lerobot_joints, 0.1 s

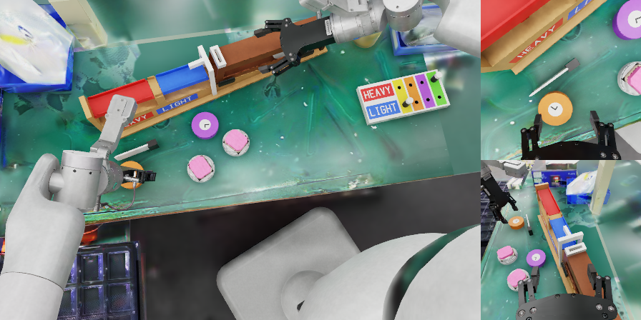R joints 58 64 -72 -93 62 10 35, 500 -124 196, 39 82 -42, 90 -43 1, 70. L joints -98 50 121 -92 -89 49 -6, 464 225 72, 19 -18 -97, -68 -74 0, 70. Camera 192 124 948, 19 -12 -97, -53 -85 0
{"right_j1.pos": 58.3, "right_j2.pos": 63.6, "right_j3.pos": -72.3, "right_j4.pos": -93.4, "right_j5.pos": 61.7, "right_j6.pos": 9.9, "right_j7.pos": 35.3, "right_grip.pos": 99, "left_j1.pos": -98.4, "left_j2.pos": 49.6, "left_j3.pos": 121.4, "left_j4.pos": -91.9, "left_j5.pos": -89.4, "left_j6.pos": 49.0, "left_j7.pos": -5.7, "left_grip.pos": 99}

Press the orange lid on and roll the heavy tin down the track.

{"right_j1.pos": 58.3, "right_j2.pos": 63.6, "right_j3.pos": -72.3, "right_j4.pos": -93.4, "right_j5.pos": 61.7, "right_j6.pos": 9.9, "right_j7.pos": 35.3, "right_grip.pos": 100, "left_j1.pos": -98.1, "left_j2.pos": 49.0, "left_j3.pos": 121.9, "left_j4.pos": -90.0, "left_j5.pos": -88.0, "left_j6.pos": 48.4, "left_j7.pos": -7.7, "left_grip.pos": 100}
